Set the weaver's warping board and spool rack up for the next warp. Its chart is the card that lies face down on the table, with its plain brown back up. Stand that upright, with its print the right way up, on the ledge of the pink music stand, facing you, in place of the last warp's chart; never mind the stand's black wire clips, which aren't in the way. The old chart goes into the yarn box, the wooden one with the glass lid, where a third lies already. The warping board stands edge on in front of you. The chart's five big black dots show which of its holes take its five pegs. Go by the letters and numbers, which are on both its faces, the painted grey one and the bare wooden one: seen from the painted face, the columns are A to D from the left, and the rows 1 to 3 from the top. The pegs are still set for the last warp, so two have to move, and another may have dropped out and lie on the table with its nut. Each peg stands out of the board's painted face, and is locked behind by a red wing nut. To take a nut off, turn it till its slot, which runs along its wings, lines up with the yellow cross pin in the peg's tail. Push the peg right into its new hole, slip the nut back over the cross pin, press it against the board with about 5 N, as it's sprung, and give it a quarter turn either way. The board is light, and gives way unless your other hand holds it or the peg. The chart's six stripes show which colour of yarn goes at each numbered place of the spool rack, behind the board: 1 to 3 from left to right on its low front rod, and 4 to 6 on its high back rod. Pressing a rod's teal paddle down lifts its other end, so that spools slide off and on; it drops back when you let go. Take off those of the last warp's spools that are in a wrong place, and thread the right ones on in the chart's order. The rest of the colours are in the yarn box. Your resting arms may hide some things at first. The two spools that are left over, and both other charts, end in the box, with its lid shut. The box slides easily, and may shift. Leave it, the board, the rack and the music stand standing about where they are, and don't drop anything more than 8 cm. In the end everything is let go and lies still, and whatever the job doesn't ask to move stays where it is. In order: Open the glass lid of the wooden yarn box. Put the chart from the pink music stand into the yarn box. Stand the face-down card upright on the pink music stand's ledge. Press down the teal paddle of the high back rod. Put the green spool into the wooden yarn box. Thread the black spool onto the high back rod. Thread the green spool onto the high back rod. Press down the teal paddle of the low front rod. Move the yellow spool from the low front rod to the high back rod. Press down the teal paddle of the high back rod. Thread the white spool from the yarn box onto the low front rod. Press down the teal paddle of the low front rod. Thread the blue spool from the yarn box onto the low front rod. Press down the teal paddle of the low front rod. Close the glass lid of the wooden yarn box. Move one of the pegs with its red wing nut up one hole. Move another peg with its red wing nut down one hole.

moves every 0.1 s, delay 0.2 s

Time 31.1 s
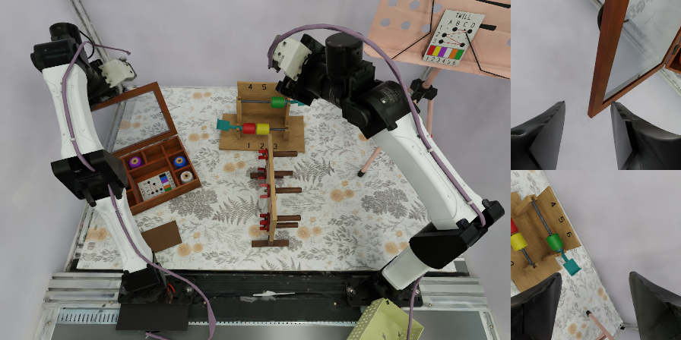C560 R531620386453533582549433555067 L389660399483586547552549430048

R578478504502532535513 L558461549537484463508
R577479505504530536507 L562445548540486462505
R578486508506527536505 L565438546540488459507
R577490510508525535500 L567439543538491457500
R581499510509524532500 L571442540534495454507
